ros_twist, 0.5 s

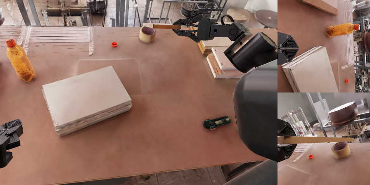R 641 -308 239, 82 38 -43, -52 18 -84, 16. L 431 339 191, 74 -27 -61, -35 -94 0, 0. Camera 76 189 728, 50 -33 -80, -42 -90 11

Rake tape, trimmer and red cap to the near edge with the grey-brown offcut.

right_twist: {linear: {x: 0.131, y: -0.013, z: 0.006}, angular: {x: 0.04, y: 0.07, z: -0.03}}
right_gripper: {position: 0.000}
left_twist: {linear: {x: 0.000, y: 0.000, z: 0.000}, angular: {x: 0.00, y: 0.00, z: 0.00}}
left_gripper: {position: 0.000}
